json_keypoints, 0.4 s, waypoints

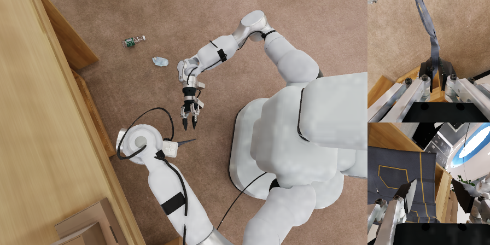R 363 12 463, -20 98 2, -62 -14 77, 56. L 498 139 638, 14 0 -99, 0 100 0, 11. Camera 363 163 1441, 3 -17 -98, -98 -19 0
{"right": {"points": [386.5, -105.7, 460.7, 386.6, 17.4, 434.1, 339.0, 6.4, 492.7]}, "left": {"points": [481.3, 138.8, 756.5, 498.1, 154.6, 637.8, 498.2, 123.2, 637.7]}}

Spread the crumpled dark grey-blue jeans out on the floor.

{"right": {"points": [377.4, -59.6, 459.7, 376.9, 63.4, 433.9, 330.2, 52.4, 491.7]}, "left": {"points": [481.1, 138.4, 756.4, 498.1, 148.8, 637.6, 498.1, 128.8, 637.5]}}
